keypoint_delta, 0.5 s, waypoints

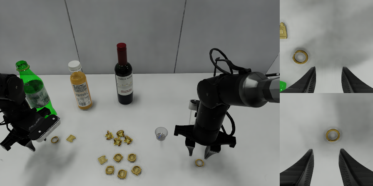R 158 496 288, 0 100 -5, 96 -2 -27, 32. L -305 517 332, -1 100 -1, -48 -2 -88, 34. Camera 561, 0 69 72, 100 0 0

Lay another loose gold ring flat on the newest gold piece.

R512530494496500509504500507 L500501500497499497502500504
